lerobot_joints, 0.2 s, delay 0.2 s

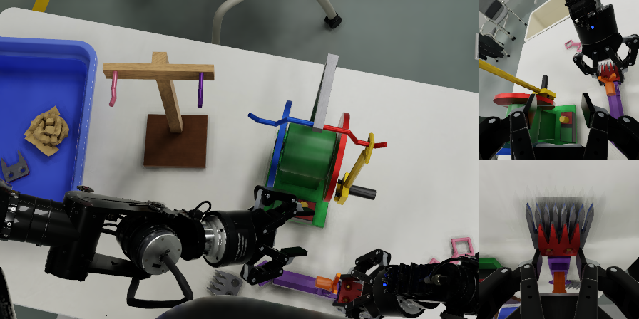R joints 57 -23 -29 69 -129 -3 15, 254 -108 33, 0 50 -87, -100 0 1, 46. L joints -54 29 4 -109 -20 20 -7, 297 -11 205, 39 -74 -54, -84 -6 -53, 60. Camera 78 32 1034, 35 9 -93, 25 -97 0
{"right_j1.pos": 56.7, "right_j2.pos": -22.6, "right_j3.pos": -28.7, "right_j4.pos": 69.2, "right_j5.pos": -128.6, "right_j6.pos": -2.7, "right_j7.pos": 14.7, "right_grip.pos": 53, "left_j1.pos": -53.6, "left_j2.pos": 28.7, "left_j3.pos": 3.8, "left_j4.pos": -108.7, "left_j5.pos": -19.9, "left_j6.pos": 20.3, "left_j7.pos": -6.6, "left_grip.pos": 69}

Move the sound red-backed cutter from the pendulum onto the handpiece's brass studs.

{"right_j1.pos": 56.7, "right_j2.pos": -22.7, "right_j3.pos": -28.7, "right_j4.pos": 69.4, "right_j5.pos": -128.5, "right_j6.pos": -2.7, "right_j7.pos": 14.6, "right_grip.pos": 70, "left_j1.pos": -53.6, "left_j2.pos": 28.7, "left_j3.pos": 3.8, "left_j4.pos": -108.7, "left_j5.pos": -19.9, "left_j6.pos": 20.3, "left_j7.pos": -6.6, "left_grip.pos": 70}
